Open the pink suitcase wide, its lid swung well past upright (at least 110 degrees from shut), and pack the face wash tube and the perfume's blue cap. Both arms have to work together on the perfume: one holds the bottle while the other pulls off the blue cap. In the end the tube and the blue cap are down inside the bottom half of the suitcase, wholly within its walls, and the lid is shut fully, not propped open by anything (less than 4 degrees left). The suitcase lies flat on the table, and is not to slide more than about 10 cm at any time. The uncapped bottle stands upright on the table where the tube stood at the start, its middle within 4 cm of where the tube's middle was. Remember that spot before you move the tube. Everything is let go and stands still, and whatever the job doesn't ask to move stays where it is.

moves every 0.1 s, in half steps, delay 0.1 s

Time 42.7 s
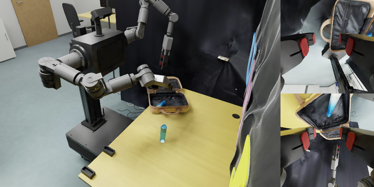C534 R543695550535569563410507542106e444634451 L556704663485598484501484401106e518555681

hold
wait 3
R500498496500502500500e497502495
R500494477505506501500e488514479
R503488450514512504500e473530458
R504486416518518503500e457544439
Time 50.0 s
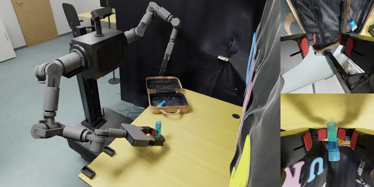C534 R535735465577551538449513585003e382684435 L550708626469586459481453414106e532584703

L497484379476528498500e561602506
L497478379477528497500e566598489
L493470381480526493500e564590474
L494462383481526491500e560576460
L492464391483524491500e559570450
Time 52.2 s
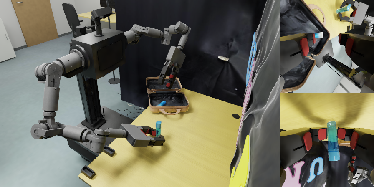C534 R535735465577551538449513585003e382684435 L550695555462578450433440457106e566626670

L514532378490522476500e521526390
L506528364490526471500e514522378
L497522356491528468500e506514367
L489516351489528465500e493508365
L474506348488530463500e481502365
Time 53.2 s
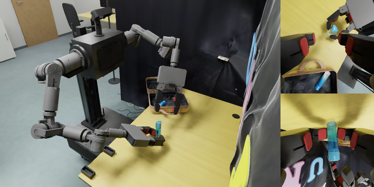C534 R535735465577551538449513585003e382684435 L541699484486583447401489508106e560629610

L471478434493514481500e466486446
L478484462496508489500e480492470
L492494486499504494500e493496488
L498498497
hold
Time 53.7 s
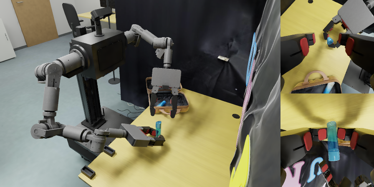C534 R535735465577551538449513585003e382684435 L535695475490583444401499516106e553629600

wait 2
L495520496e493524492
L481566491502502499500e470576476
L471596489506500499500e449610465
L475580494e452588473
L488538500e479540492
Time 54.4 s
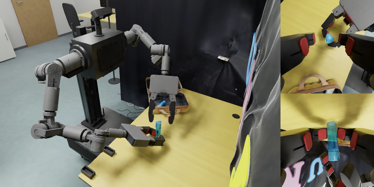C534 R535735465577551538449513585003e382684435 L530710473491584447401499516106e548641596

L500508500
hold
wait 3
L498500501500498500460
L498500501500498500460
L500500500500500500460
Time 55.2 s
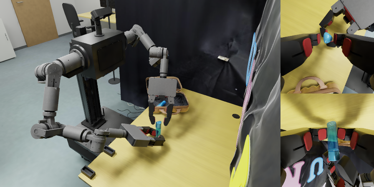C534 R535735465577551538449513585003e382684435 L531711473491584446401500516058e546645595

L499500498500500500460
L500500500500500500465e490512494
L500498500500500500487e490514494
hold
hold
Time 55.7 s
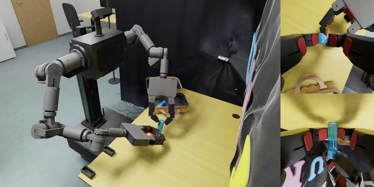C534 R535733465577550539450512585006e383684435 L531711473491584447401500515012e545647595

hold
hold
hold
hold
L501492502
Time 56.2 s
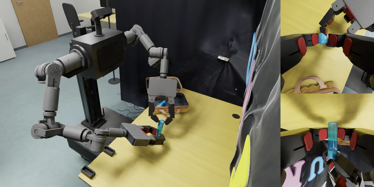C534 R535733465577550539450512585006e383684435 L531711473491584447401499515012e545647595

L500486504
L501480506498500501496
L501474506496500500494
R501504497 L498458508494500501492
L498448513494500501495
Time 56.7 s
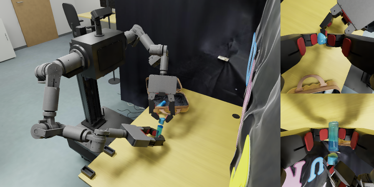C534 R535735464577551538450513585005e383684435 L531704474491583444401500516012e547646597

L509440532496500500500
L519434549496500500500
L531436565494500501500
L535438577
L520468546
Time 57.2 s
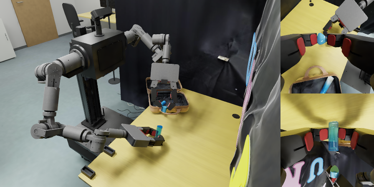C534 R535735464577551538449513585005e382684435 L537687488490580440401500516012e553644604

L507494512e499508503
Le495512499
L496500500
hold
hold
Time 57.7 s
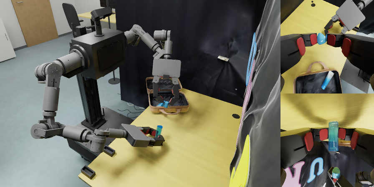C534 R535735464577551538449513585005e382684435 L538686490490580440401500515012e556646611

L515516521500500504496e507518519
L551548579504500511496e521546567
L588580646508500518496e529566617
L600590692507502519496e524572655
L590576705504504514496e510562663
L569558685503504505496e498540643
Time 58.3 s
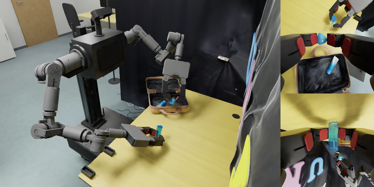C534 R535735464577551538449513585005e382684435 L558703527479580444402487517012e559657633

L539530618e494520594
L514512547e496506537
L501502509
hold
hold
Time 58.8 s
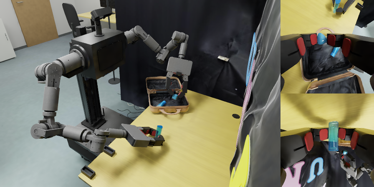C534 R535735464577551538449513585005e382684435 L564708543478581445403486517012e557663651

hold
L506516506e493512511
L518558522499496494496e475538536
L531600545501494486496e454562564
L532618562503494482496e441564578
L522606566504496484496e442552575
L511568547503498489496e459530552
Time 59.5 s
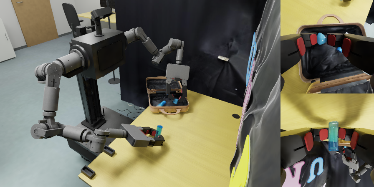C534 R535735464577551538449513585005e382684435 L569730554489583445401497515012e550672661

L503530521e481512523
L502506503
hold
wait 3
L500498500500500500540
L500496500500500500540
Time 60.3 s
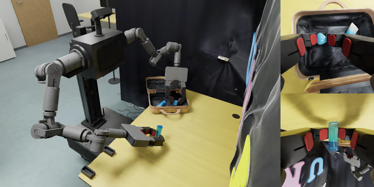C534 R535735464577551538449513585005e382684435 L570733557491583445401499514018e546675667

L500496500500500500540
L500494500500500500523
L500492500500500500513
L500488500
L500446500500500500505
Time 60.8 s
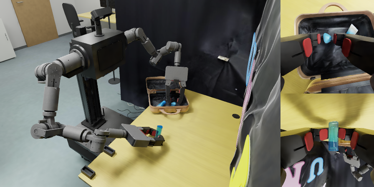C534 R535735464577551538449513585005e382684435 L570732556492583445401499514067e547674666

L500406500
L502392515499502498533
L499394531500500500539
L499404554500500500510
L497414571
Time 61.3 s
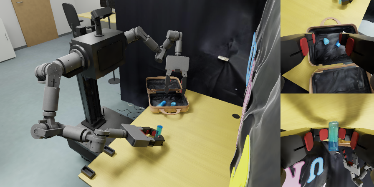C534 R535735464577551538449513585005e382684435 L570705562491583444401499514106e555662667

L496426584
L493434587
L497464550
L498492513
hold
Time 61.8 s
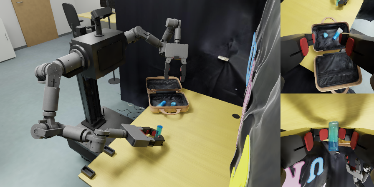C534 R535735464577551538449513585005e382684435 L570693579492583445401500514106e557653676

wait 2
L499502503503498501500e500496504
L497506515506496503500e502482515
L495514531510494506500e501468530
L493522548517492509500e500452544
L492530565523486512500e498434552
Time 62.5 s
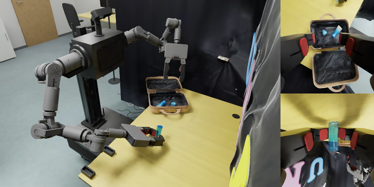C534 R535735464577551538449513585005e382684435 L568696584490587452401494511106e556646682

L489532580525480515500e493420560
L488536598529472518500e485408565
L486536610531464521500e475396564
L481534622533458525500e465388562
L479528630533450525500e453384555
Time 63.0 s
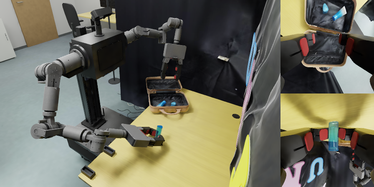C534 R535735464577551538449513585005e382684435 L564706611483595474405477479106e551622697

L477524631530440524500e441386550
L478516633528434521500e430388543
L480508628524430518500e426394532
L484502623522426515500e419396524
L484498616520426511500e421406511
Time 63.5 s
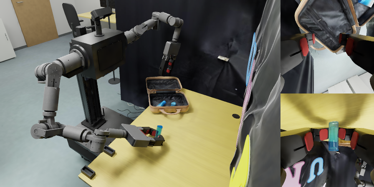C534 R535735464577551538449513585005e382684435 L559709646477596486442474423106e535594707

L484496607517430509500e424420505
L488492595513434506500e428432500
L490492582511440503500e437444495
L493492564509452499500e446456495
L497494546506466499500e462470494
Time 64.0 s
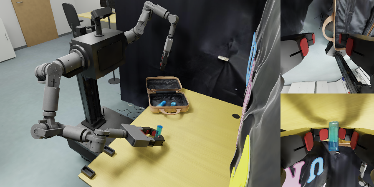C534 R535735464577551538449513585005e382684435 L555708668480597486491483402106e519577708

L497496527503480501500e479484496
L499498510500492500500e492494498
hold
hold
hold
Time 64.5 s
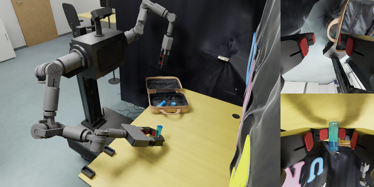C534 R535735464577551538449513585005e382684435 L555707673482597485504485401106e515573707

hold
L499512498500500500469
L499524498500500500469
L498528497
L498528497500500500506e515486482
L498526497e516482477
L500520496
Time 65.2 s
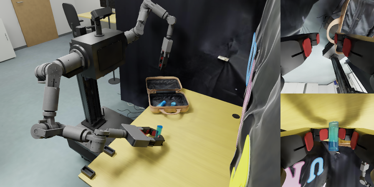C534 R535735464577551538449513585005e382684435 L555714672482597484505485401068e517573705

L498520497500500500496
L496524498500500500489
L496528498e520488479
L498528497500502500508e525486471
L497528495
